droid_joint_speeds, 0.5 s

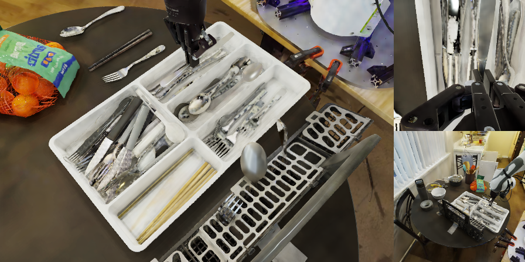R joints -38 8 19 -150 11 155 -29, 402 -119 81, -1 12 -99, -2 99 12, 9. Camera 668 192 536, -31 -34 -89, -75 66 0

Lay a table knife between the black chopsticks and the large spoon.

[0.00, 0.00, 0.01, 0.00, 0.00, 0.00, 0.00, 1.00]
